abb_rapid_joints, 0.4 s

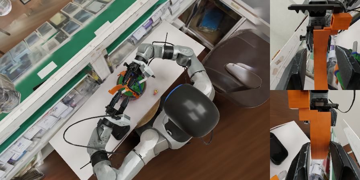R joints -68 -39 51 14 41 -38 59, 241 61 268, -32 94 -10, 61 28 74, 25. L joints -63 109 -85 -18 -36 -67 -8, 213 98 279, 32 -95 6, -61 -25 -75, 36. Camera 82 155 919, 18 -16 -97, -67 -74 0
T_ROB_R: MoveAbsJ [-67.8,-39.1,51.0,13.7,41.2,-38.4,58.7], vmax, fine, tool0;
T_ROB_R: g_MoveTo 24.8;
T_ROB_L: MoveAbsJ [-62.7,108.7,-84.6,-17.6,-35.8,-66.9,-8.3], vmax, fine, tool0;
T_ROB_L: g_MoveTo 36.3;

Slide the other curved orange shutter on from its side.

T_ROB_R: MoveAbsJ [-67.4,-39.0,50.6,13.6,41.5,-39.0,58.5], vmax, fine, tool0;
T_ROB_R: g_MoveTo 0.0;
T_ROB_L: MoveAbsJ [-62.5,108.6,-84.7,-17.7,-36.1,-67.1,-8.1], vmax, fine, tool0;
T_ROB_L: g_MoveTo 36.5;
